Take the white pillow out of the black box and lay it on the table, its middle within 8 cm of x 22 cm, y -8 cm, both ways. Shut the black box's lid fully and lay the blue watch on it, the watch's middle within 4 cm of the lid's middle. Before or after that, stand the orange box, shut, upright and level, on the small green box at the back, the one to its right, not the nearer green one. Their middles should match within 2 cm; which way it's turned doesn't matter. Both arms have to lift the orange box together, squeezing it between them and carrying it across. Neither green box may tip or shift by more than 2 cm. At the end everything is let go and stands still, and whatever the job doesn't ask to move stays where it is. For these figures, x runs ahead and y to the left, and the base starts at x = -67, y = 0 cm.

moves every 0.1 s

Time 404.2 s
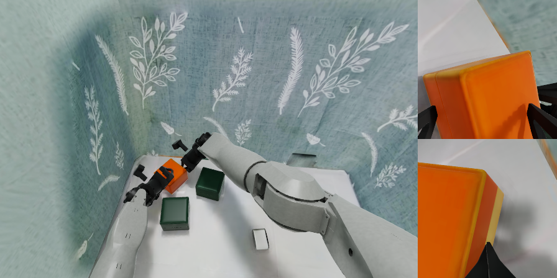C549 R468701380445583498542530586000e544608295 L453698368524561575561430537090e442652219 E500549

R496497497 L503496500
R497495496 L503494500
R498492497 L504490501
R500490498 L504486502
R500487498 L504483503
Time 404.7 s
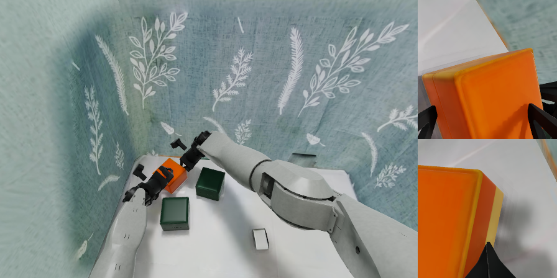C549 R467698380445584498542530586000e548608296 L453695367524562575561431538090e442652219 E500549

R499485499 L504481503502501498500
R500491499 L504487503502501498500
R500497499 L504493503
R499500498 L503496502
R499500497 L503496503
R499500497 L503496502
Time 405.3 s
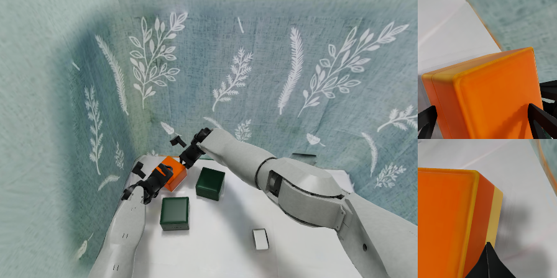C549 R467694380445583498542530586000e553608297 L453692368524562575561430538090e442652218 E500549

R499501497 L503496502
R500501497 L503497502
R499500497 L503497502
R499501497 L503496502
R500501497 L503496502
R499501497 L503497502
R499501497 L503497502
R499501498 L503497502
R499488497 L503484503
R499475498 L503471503
R500466498499500503500 L503461504
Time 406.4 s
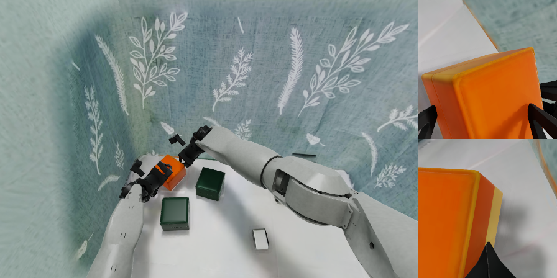C549 R467689380445584498542529586000e558607298 L453687367524563574561431538090e442652218 E500549

R501465500 L504460505503501498500
R505469497 L509464503
R509471497 L513467502
R522482494 L526478499
R533493492e543496503 L537489497e510504496
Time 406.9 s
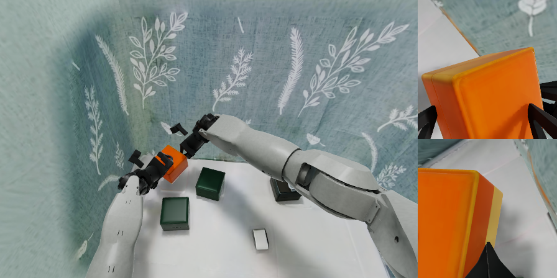C549 R472675379444583500542529586000e571605300 L458673367524562575561431538090e445653218 E500549

R529502492e534495502 L532497496e507503496
R530502491497499501500 L533498495
R529498492 L533495497
R525498493 L529495498
R529501492 L532497496
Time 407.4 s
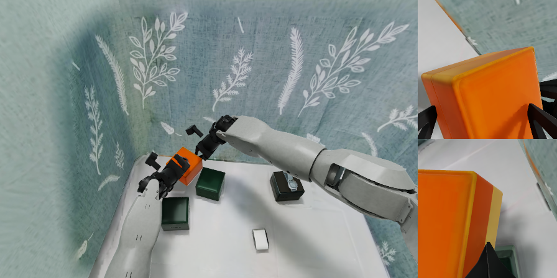C549 R486675377445583499542530586000e587603300 L472673364525562575561430537090e451653216 E500549

R531502489 L534498495
R526502490e530492499 L529498496
R529502491e531489499 L532498496
R532498492 L535496496
R525497493 L529494498
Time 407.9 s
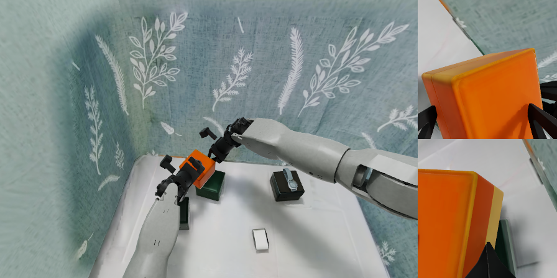C549 R500675374445583498542530586000e600600298 L486673361524562575561430537090e457654214 E500549

R525500492 L528497497
R522501491 L525498497
R522502491e522491497 L525498496
R519502492e519491498 L522499497
R513503495 L517501499
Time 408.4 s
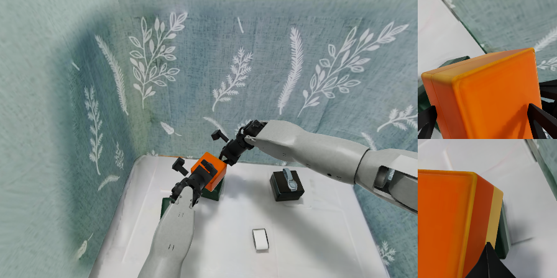C549 R510676372445583498542530585000e609597296 L496674359525562574561431538090e462654213 E500549

R508505496 L511502502
R506506496 L509503501
R504508495 L507505501
R503509495 L506506501e493502501
R502508496 L505505501e492502501
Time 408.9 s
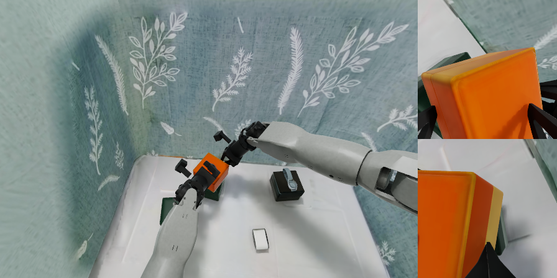C549 R512678372444583498542530586000e610598295 L498677359524562575561430538090e463654213 E500549

R500508496 L503505501
R499508497 L502504503
R498507497 L502503503
R498505497 L501501502
R498503497 L501500502
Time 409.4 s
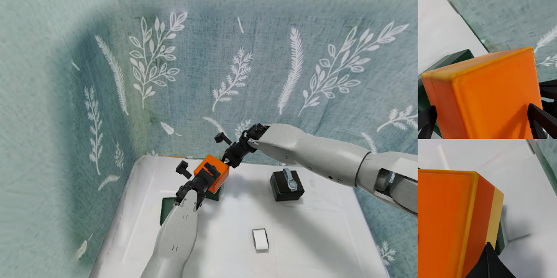C549 R512680371444583498542531585000e609598295 L498678359525561575561430537090e461654212 E500549

R498503497 L501500502
R498503497 L501499502
R498502497 L501500502
R498502497 L501500502
R498502497 L501500502
R498503497 L501499502
R498503497 L501499502
R498502497 L501500502
R498502497 L501499502
R498502497 L501499502
R498502497 L501500502
R499503499 L500499500
R501503501 L498499498
R503502504 L496500495
R505502506 L495500493
R508501511 L492501491
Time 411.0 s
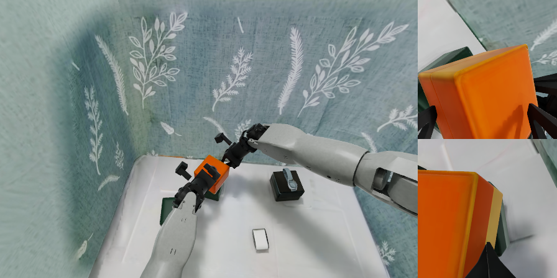C549 R512681371442582495540533585000e608598296 L499677357527560575560428535090e460654210 E500549

R510501515 L488503490
R514499518 L485504488
R517498521503502498500 L480506487498498503500
R521492522503503497500 L478502487498497504500
R522486523503503497500 L477499487497497504500
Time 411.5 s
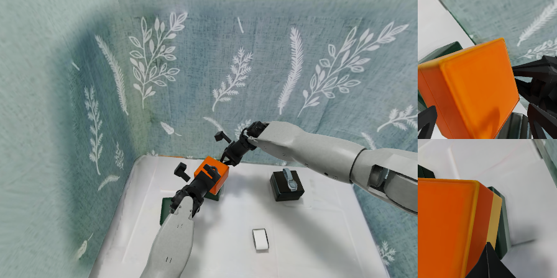C549 R511678372440580492537536586000e607597297 L499671353531556577558425532090e459654206 E500549

R523478522503503496500 L479490489497497504500
R524471522503503496500 L480483491497497504500
R523480519504504496500 L483492494497497504500
R525493519504504496500 L484506497497497504500
R525504515503504496500 L485515497496498505500
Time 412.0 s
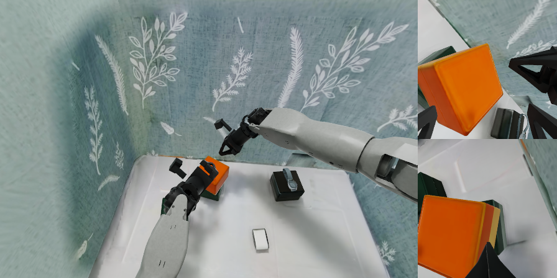C549 R511667376440580493536535586000e608592299 L497662351531556577558425531090e459654205 E500549

R524508511502504496500 L485515497497498505500
R523507512502504496500 L485515497497497504500
R524505514503504496500 L484515497497497504500
R518504511502503497500 L488512498497498503500
R511503506 L493507499
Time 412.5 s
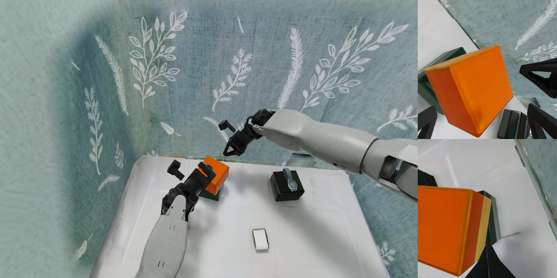C549 R516669378442581495539533586000e610592298 L494665350528559576559427534090e459654205 E500549

R504502503 L497504500
R501502501 L498503500
L498503500
L499502500
L499502500
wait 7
L500502500
R504497496500500500540
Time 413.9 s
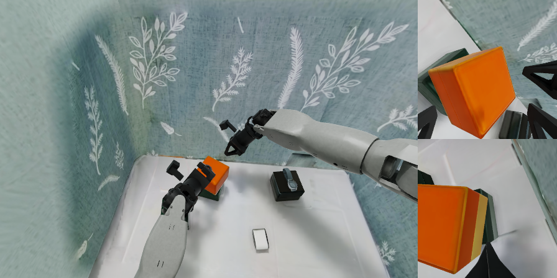C549 R517670378443582496540533586005e611592298 L494665350527559576560428535090e458654205 E500549

R507493492500500500540
R511491489499500500540 L501502500
R512490490500501500540 L500502500
R511489490500501501540
R510490488500500501533 L501502500
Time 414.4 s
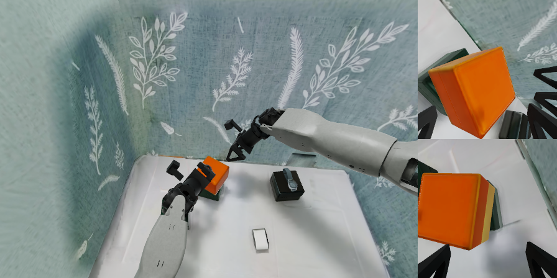C549 R521664373443582496540532586079e618590295 L494665350527559576560428535090e458654205 E500549

R511492488499500500516
R510491488499500500505 L500502500
R506494494
R502498498e505495500
Re501496502
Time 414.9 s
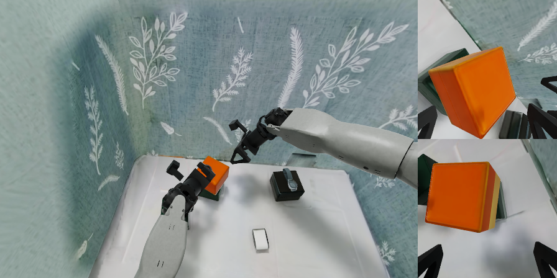C549 R525662369443582495541533585089e624588293 L494665350527559576560428535090e458654205 E500549

hold
R498498502
hold
R498502500
R499502499
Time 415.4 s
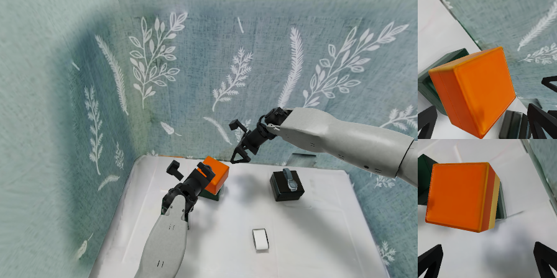C549 R524661370443582496541532585089e624587293 L494665350527559576560428535090e458654205 E500549

R499501499 L500502500
L500502500
hold
hold
R500502500
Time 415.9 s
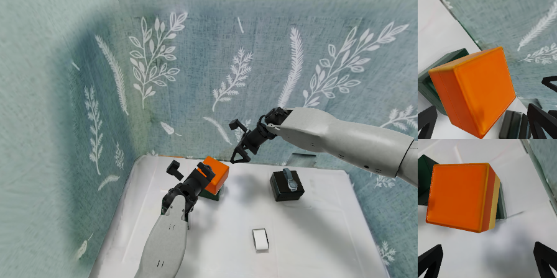C549 R524661370443582496541533585089e624587293 L494665350527559576560428535090e458654205 E500549

hold
R500502500 L500502500
R500502500
R499502500 L500502500
R500502500 L500502500
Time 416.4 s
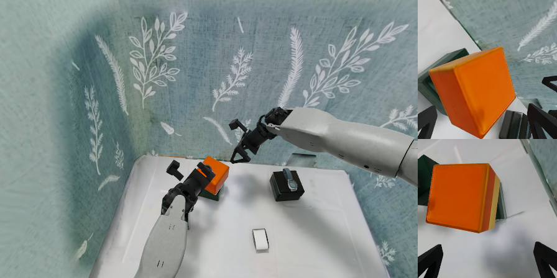C549 R524661370443582496541533585089e624587293 L494665350527559576560428535090e458654205 E500549

R500502500 L500502500
R500502500
R500502500
R499502500
done
